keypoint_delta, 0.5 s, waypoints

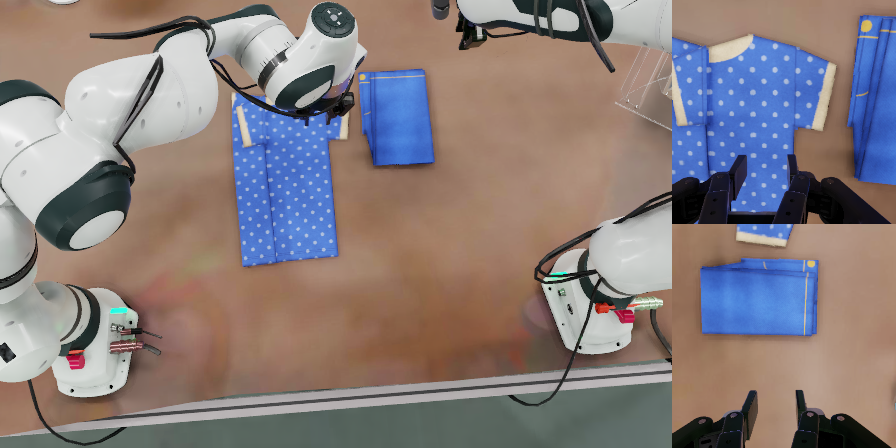R 250 961 660, 0 100 0, -10 0 100, 38. L -48 1067 530, -10 99 2, 99 10 10, 38. Camera 1202, -1 96 27, 100 1 0

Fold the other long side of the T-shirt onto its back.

R502501501501499494499500503 L490622477561486500553514499
